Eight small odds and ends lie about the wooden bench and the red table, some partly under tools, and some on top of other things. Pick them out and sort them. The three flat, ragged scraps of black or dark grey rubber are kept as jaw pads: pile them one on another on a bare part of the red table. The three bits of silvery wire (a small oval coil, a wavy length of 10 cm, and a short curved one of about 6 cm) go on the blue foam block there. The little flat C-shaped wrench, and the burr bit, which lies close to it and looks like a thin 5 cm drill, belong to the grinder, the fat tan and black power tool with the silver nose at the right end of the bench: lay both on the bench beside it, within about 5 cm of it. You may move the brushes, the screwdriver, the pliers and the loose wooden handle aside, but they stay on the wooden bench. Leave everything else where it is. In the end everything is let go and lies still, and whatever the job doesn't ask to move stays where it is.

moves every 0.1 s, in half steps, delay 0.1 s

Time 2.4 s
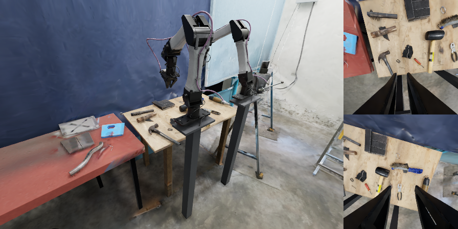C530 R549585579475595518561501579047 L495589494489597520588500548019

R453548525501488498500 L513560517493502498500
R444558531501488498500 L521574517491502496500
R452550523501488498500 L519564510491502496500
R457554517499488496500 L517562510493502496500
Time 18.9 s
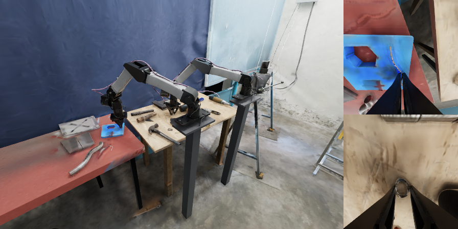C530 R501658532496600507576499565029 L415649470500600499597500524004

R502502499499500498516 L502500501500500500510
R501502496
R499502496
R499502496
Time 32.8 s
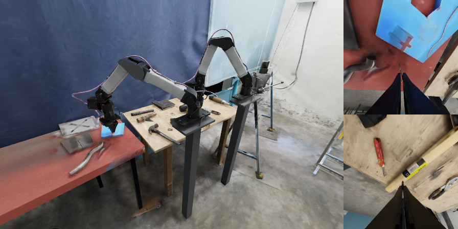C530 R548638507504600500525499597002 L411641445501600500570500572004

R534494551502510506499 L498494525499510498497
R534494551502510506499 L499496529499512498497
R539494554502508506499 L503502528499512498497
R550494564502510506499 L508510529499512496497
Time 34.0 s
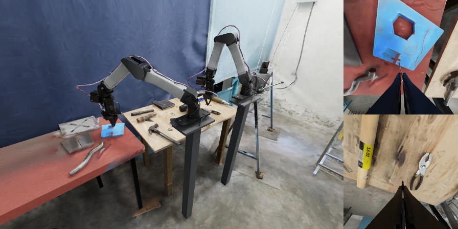C530 R570637532503600499548499588002 L408637457498600500578501563004

R546496550501508502499 L512524515498508494497
R546496548502506501499 L510524514497508495497
R547496552502506501499 L509526512497508495497
R555496562502508501499 L510528514497508495497
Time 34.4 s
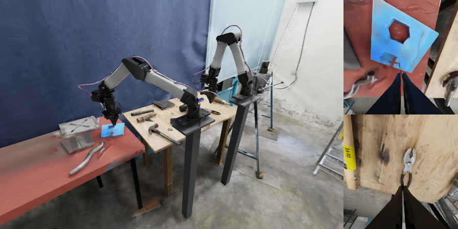C530 R579637542502600499555500583002 L408638460498600500580502560004

R545496552502506501499 L513528511496508493497
R541498553502504501499 L513530511496508493497
R543500555501506502499 L511530510497506495497
R555502562500508500499 L512532507497504495497
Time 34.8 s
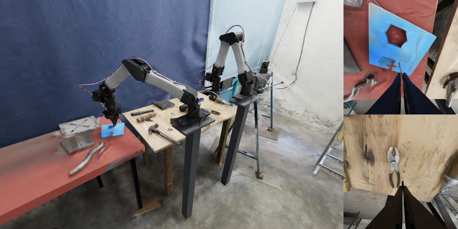C530 R587637551501600500562499579002 L408639462498600500582501558004

R549506545498508499499 L512530505497504495497
R548518535495506497499 L509532504497504495497
R552526534493506498499 L507532502
R561532544493510498499 L509534502
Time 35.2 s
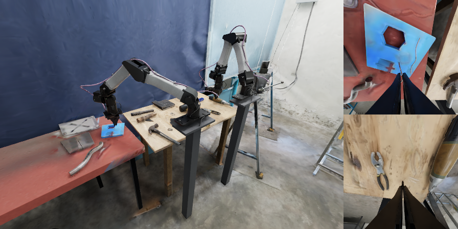C530 R594637561500600502567498574002 L408641464498600500582501557004

R551524536496508499499 L511532501497502495497
R539538531496508499499 L512534499497502495497
R533550524496506499499 L510534499
R533558524496508499499 L508534500
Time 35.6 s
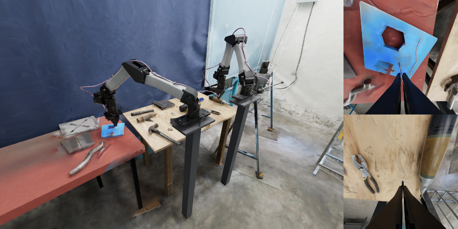C530 R602641568501600501573499569002 L409643464499600500583501557004

R528556520498508501499 L506534500
R516550514 L506532500
R506544509 L504530501
R505540505500500500499 L504528501
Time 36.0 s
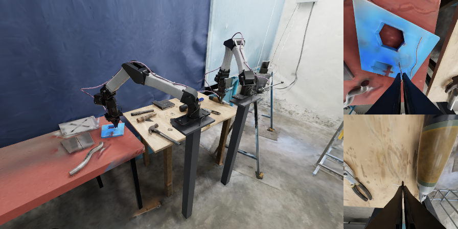C530 R605648571501600499576500565002 L409644464500600500583500556004

R503528503 L504528501
R503526503 L504528501
R504524501 L504528501
R506528498 L504528501
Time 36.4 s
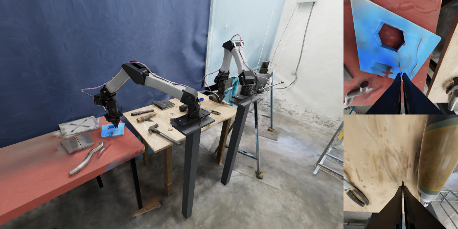C530 R605652572501600499576499565002 L409645464500600500583500556004

R505530497 L504526501
R505530497 L504528501
R505524497 L504526501
R505516497 L504526501
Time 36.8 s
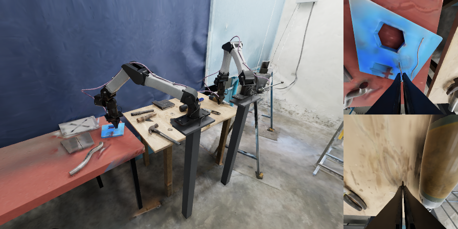C530 R605655572501600499576499565002 L409646464500600500583500556004

R505512497 L504524501
R505512497 L504522501
R505512497 L504522501
R505512495 L504522501
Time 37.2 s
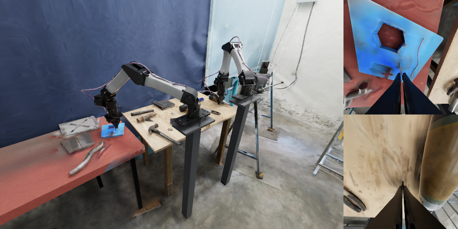C530 R605656572501600500576499565002 L409646464500600500583500556004

R505510495 L506520500
R503504495 L504512499
R501502498
L497498497
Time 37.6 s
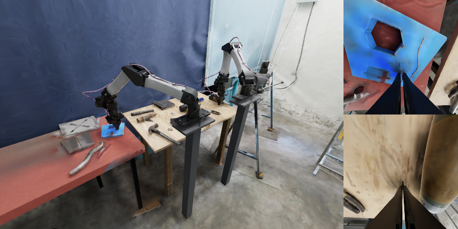C530 R606657572501600499576500565002 L410649464501600499583499556004

L497498497
hold
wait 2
R501500498500500500514 L500498500500500500514
R501500498500500500513 L499498498500500500513
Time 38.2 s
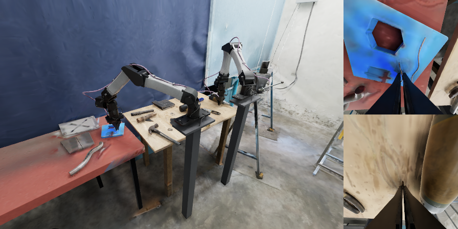C530 R606657572501600499576499565003 L410649464501600499583500556005

R501500498500500500510 L500498500502500499510
hold
hold
R501500496
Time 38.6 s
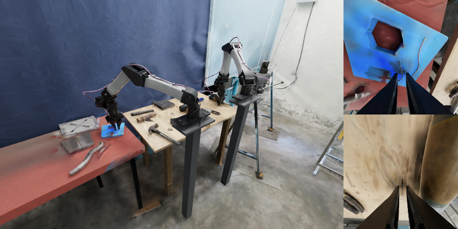C530 R606657572501600500576499565013 L410649464501600499583500556015

R499494498 L501492502
R500488500 L501484502
R500474500 L501470502
R499462502 L501454502
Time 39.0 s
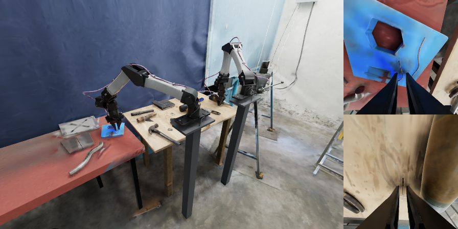C530 R606657571501600499576500565013 L410649464501600499583500555015

R496442507502494501500 L508426506
R492426517504486501500 L511396512
R487428520504476501500 L528396530503498503500
R481440515502470501500 L546412548503496505500
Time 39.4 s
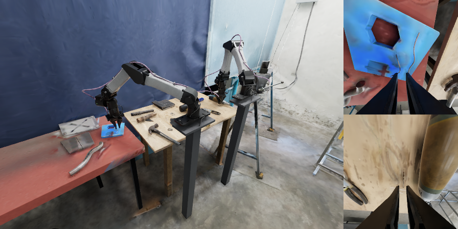C530 R606652571502600499574500567013 L412646463503600498583499555015

R477452508498466501500 L566440561
R481464507498474501500 L546466550502494501500
R471464516500474500500 L541476547503492503500
R465462524504472501500 L541476547504490507500
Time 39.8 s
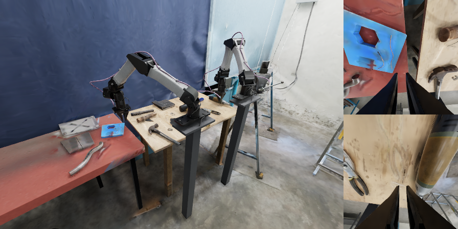C530 R605647571502600497565501576013 L422637472503600497585498553015

R458460530505468503500 L556474547503488505500
R466464528505474503500 L534468543504490507500
R466466528505474503500 L531466554505492511500
R463468524504472501500 L539468554505490511500
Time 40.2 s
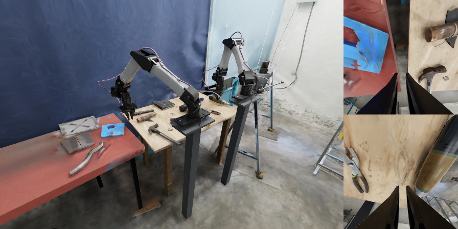C530 R601645573502600498554501584013 L431638478504600497584498555015

R455468526504466501500 L555472554504488507500
R461470525505474503500 L536472544504490507500
R463474524504474501500 L535474549506490507500
R464478522502472501500 L542474549506490507500
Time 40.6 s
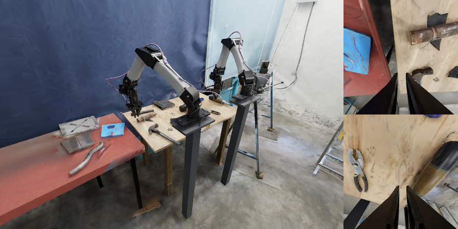C530 R597643575502600499543501590013 L440637485504600497583499555015

R458480521502466501500 L555472552506488507500
R465484517502474501500 L540472543506490507500
R466490511500474500500 L542472551506490507500
R465494509498472499500 L545474552506488507500
